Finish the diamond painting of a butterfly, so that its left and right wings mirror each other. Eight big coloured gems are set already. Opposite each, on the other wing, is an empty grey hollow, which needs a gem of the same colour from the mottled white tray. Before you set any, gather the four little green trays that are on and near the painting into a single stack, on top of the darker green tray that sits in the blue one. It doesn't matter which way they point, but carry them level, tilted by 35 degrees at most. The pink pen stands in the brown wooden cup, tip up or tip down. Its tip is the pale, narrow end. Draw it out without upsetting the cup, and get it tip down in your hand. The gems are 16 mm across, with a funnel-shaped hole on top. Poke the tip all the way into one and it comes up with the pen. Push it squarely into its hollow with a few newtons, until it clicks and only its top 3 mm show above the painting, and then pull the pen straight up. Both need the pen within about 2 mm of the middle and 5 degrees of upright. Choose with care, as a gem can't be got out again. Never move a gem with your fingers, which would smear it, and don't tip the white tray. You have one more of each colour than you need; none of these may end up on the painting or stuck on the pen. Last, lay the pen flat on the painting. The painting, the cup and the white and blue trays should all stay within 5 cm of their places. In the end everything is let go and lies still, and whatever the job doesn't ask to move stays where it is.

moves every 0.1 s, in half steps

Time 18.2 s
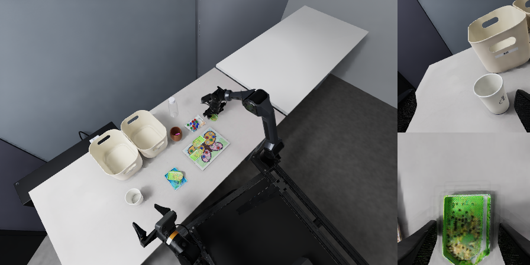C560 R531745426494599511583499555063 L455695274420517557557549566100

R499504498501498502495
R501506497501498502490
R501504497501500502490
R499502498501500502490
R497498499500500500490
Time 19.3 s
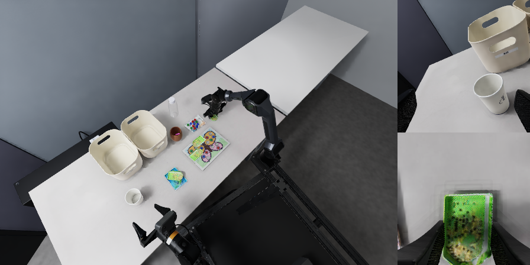C560 R531744425493599512583499556047 L455695274420517557557549566100

R472446447500480500500
R462458427500474500500
R458474418499472498500
R472486436497480499500
R472492436497480499500
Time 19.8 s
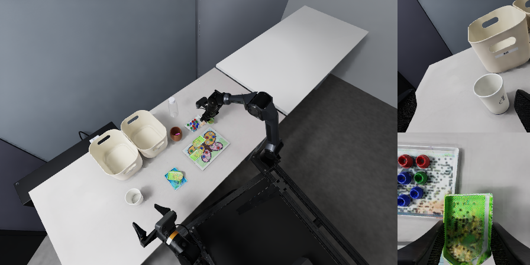C560 R523737413490599512573499569047 L455695274420517557557549566100

R470494432499478498500
R463496420499474498500
R472496436499478498500
R472494436499478498500
R469494433500478500500
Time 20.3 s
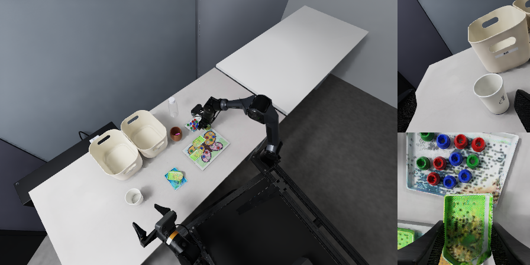C560 R517737400490599509562499579047 L455695274420517557557549566100

R462494421500474500500
R470494437500480500500
R471494438500480500500
R469494433500478500500
R462492422500474500500
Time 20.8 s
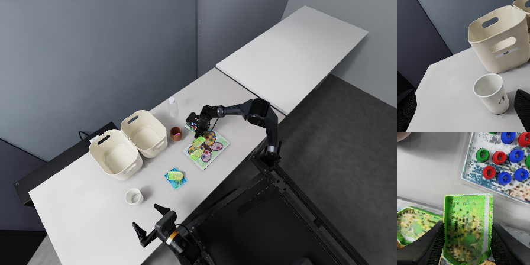C560 R510737387489599508549499587047 L455695274420517557557549566100

R469492439500478500500
R466490438500478500500
R463490435500478500500
R459492424500474500500
R469496439499480498500
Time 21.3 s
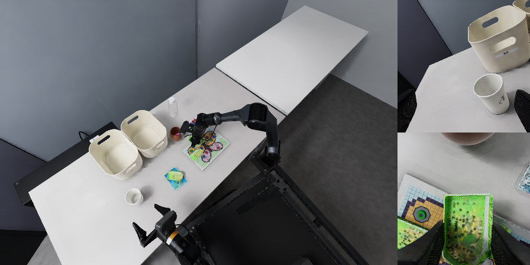C560 R502735373486599506534499594047 L455695274420517557557549566100

R469500439499480498500
R467500434499478498500
R460500423499474498500
R470500437499478498500
R470500437499478498500
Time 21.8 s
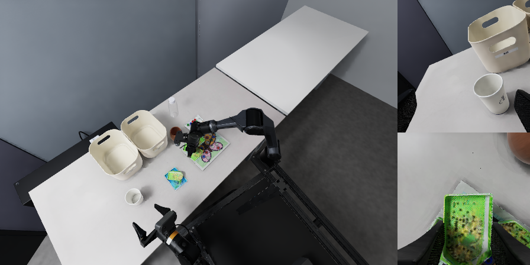C560 R495735361484599504519499598047 L455695274420517557557549566100

R469500433499478496500
R462498422499474496500
R471498438499480498500
R472500436501478497500
R469500433501478497500
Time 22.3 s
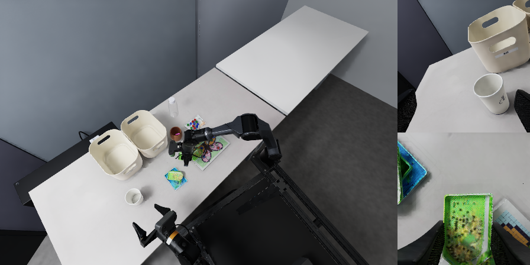C560 R489735348485599501504499600047 L455695274420517557557549566100

R463498424501474497500
R473498440501480497500
R475498437501478497500
R473500438501478497500
R472498436501478497500
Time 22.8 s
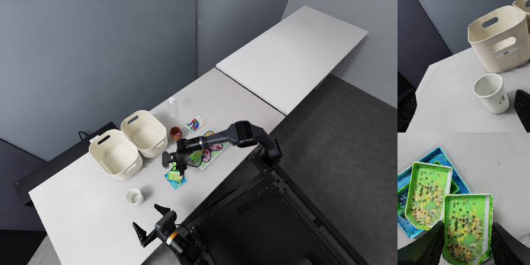C560 R481734335484599500489499599047 L455695274420517557557549566100

R476498441499480498500
R485500458499486498500
R489504468499490498500
R490506470501492497500
R490506470501492497500
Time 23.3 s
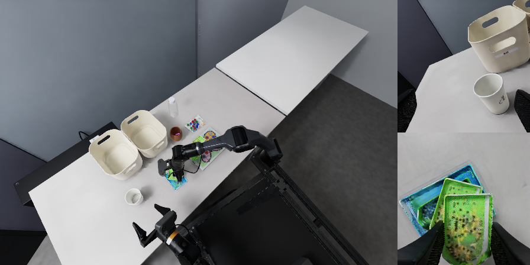C560 R477735328484599498481499598047 L455695274420517557557549566100

R493506473501494497500
R495506476499494498500
R494504481
R494504481501494497500
R494504479
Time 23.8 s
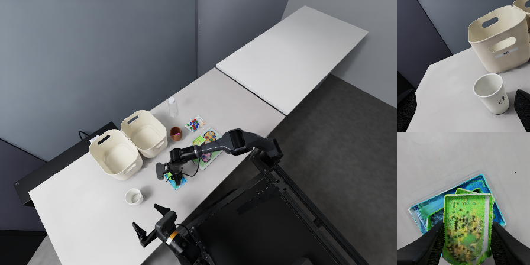C560 R476736324485599497478499598047 L455695274420517557557549566100

R497504482
R501502487
R501500493
R502500495
R502500495
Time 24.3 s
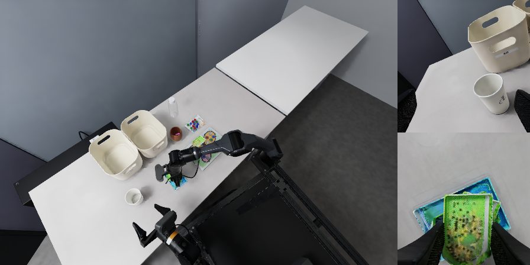C560 R475736323485599497477499597047 L455695274420517557557549566100

R502500495
R502500495
hold
hold
hold
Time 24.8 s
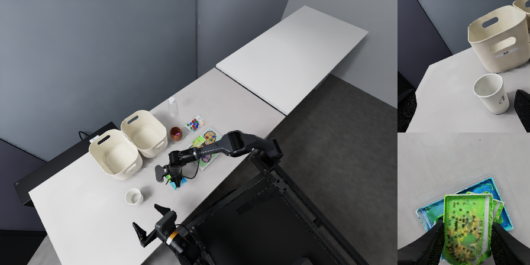C560 R476736322486599497476499597047 L455695274420517557557549566100

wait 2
R498506501
R498514501
R499520503
R499522503
R499516503
R498512501
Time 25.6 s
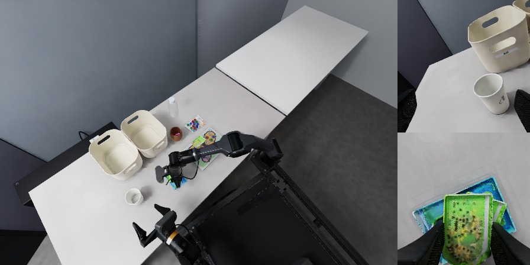C560 R476739322487599498476499597047 L455695274420517557557549566100

R499508503498500501514
R499508503498500501514
R499508503499500503508
R499506503
R499504503
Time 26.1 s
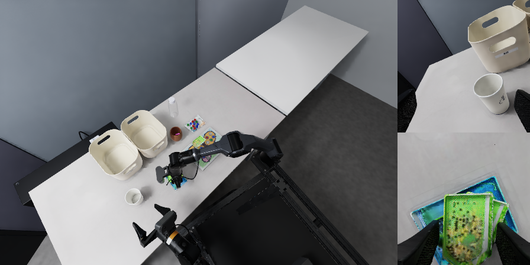C560 R476740322487599498476499597059 L455695274420517557557549566100

hold
R510476515500492500500
R523456530500486500500
R539460549500478500500
R549472562501472502500
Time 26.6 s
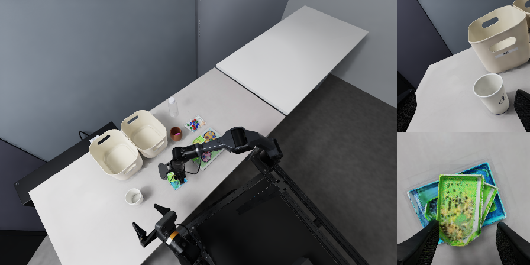C560 R480736327488599496468500595059 L455695274420517557557549566100

R549486562501470502500
R547492563501470502505
R549492562501468502505
R545492559501470504500
R546494561501470504500
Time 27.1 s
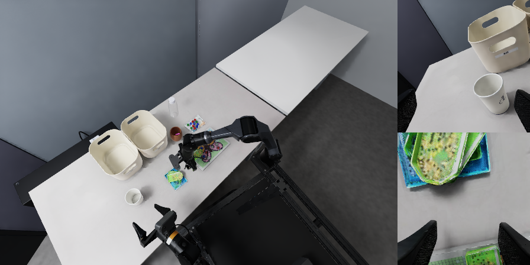C560 R492735341489599493448500585064 L455695274420517557557549566100

R545494557501470502500
R540494551501472502500
R532494541501478502500
R525496531501482502500
R521498526499486503500
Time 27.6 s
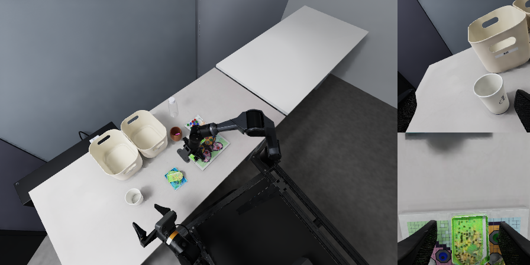C560 R499735350490599491434500575064 L455695274420517557557549566100

R517498521499488503500
R514498518499490503500
R510498515501492502500
R510498515501492502500
R512498514500494500500
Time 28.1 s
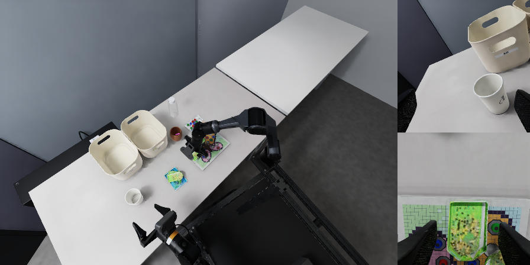C560 R502736354491599490429500571064 L455695274420517557557549566100

R512498514500494500500
R508498510
R504496505
R503496501
R501494502
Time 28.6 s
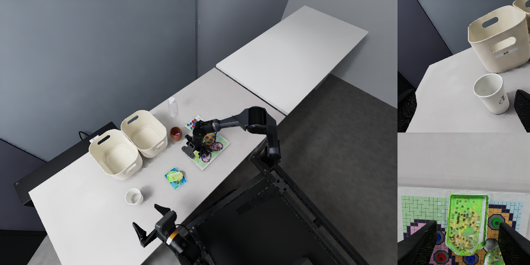C560 R503736355491599490428500569064 L455695274420517557557549566100

R501494502
R501494502
R500496500
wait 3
R505528502500504500500
R506558504498508501500
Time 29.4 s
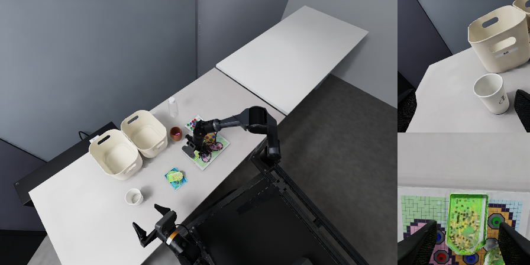C560 R504737355490599490428500570064 L455695274420517557557549566100

R504552505499508503500
R501534504
R501518502502502499495
R498512501501500497495
R500512500501500497490
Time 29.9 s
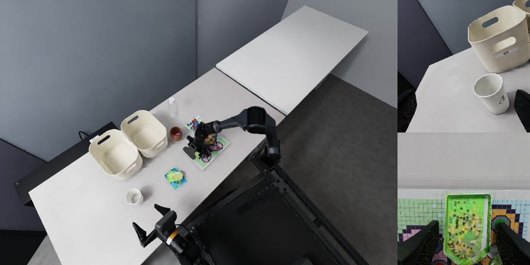C560 R504741356488599490430499572058 L455695274420517557557549566100

R500512500501500497490
R500508500501500497490
R500504500500500500490
R497502499500500500492
R497500499500500500494
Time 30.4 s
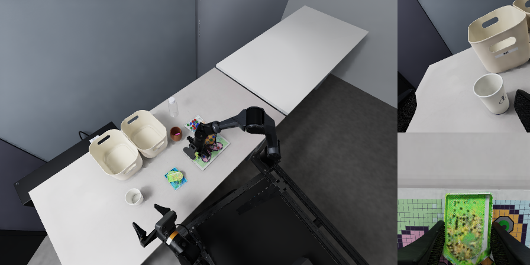C560 R505742356489599490430500572047 L455695274420517557557549566100

R497500499500500500495
R497500499500500500495
R488476486500500500505
R479454474
R465452456
R459462441
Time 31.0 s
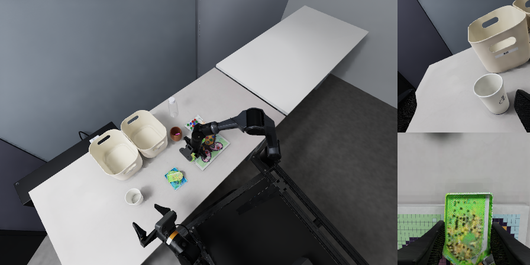C560 R499737351487599490431498572047 L455695274420517557557549566100

R454470434
R473484455
R476488456
R467488451
R456486440499500498500
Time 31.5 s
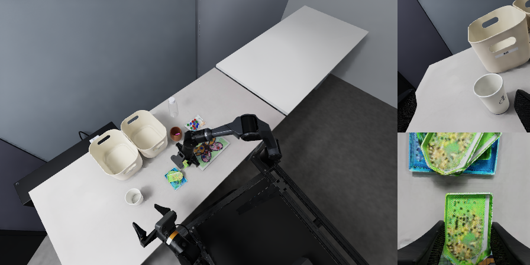C560 R489735340487599490431498572047 L455695274420517557557549566100

R471488456
R474488457
R470488458
R467486455
R473486459
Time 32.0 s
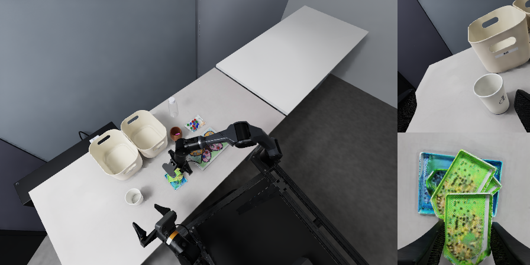C560 R481733329487599490431498572047 L455695274420517557557549566100

R486488471
R490494480
R491496484
R491498484
R494498485
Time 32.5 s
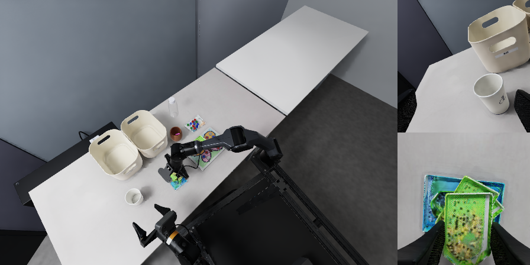C560 R477734325488599490431499572047 L455695274420517557557549566100

R495496487
R495496487
R495496487
R496494489
R500494494
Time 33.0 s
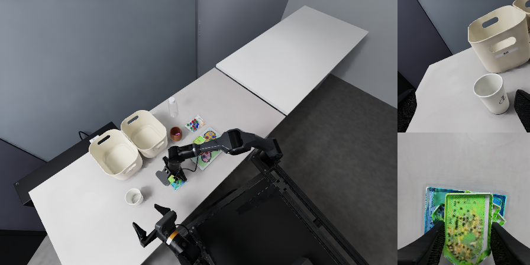C560 R475734322488599490431499572047 L455695274420517557557549566100

R504492499
R505492502
R505492502
R505492502
R505492502
R503494501
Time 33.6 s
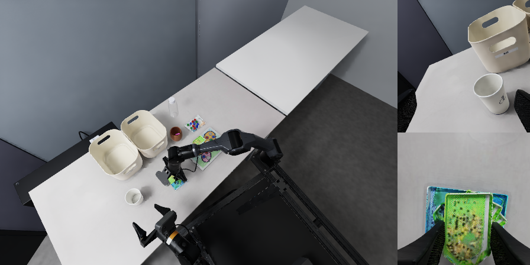C560 R476734322489599490430499572047 L455695274420517557557549566100

R501494502
R500494500
R500496500
R500496500
R500496500
R500496500
R500496500
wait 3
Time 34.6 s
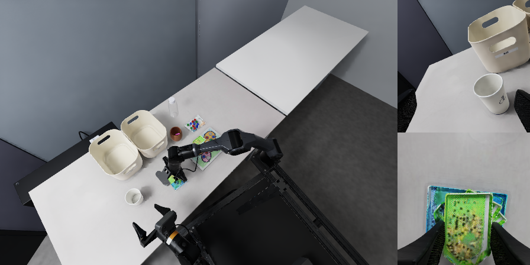C560 R476734322489599490430499572047 L455695274420517557557549566100

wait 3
R500508500
R501516502
R501522502
R501526502
R496520501
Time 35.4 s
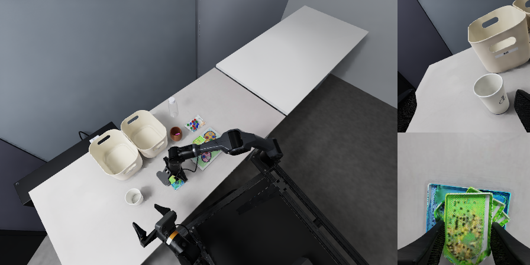C560 R476735322490599490431500572047 L455695274420517557557549566100

R496516500
R496514500498500501514
R498514501498500501514
R498514501498500501509
R498514501
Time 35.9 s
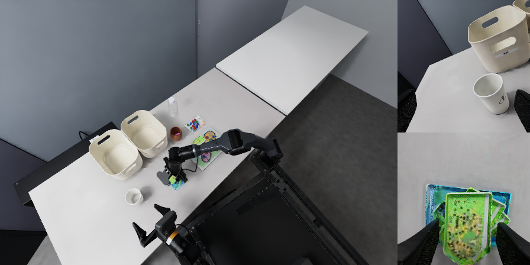C560 R476736322489599490431499572060 L455695274420517557557549566100

R496508501
R498506501
R500506500
R509488516
R518468529
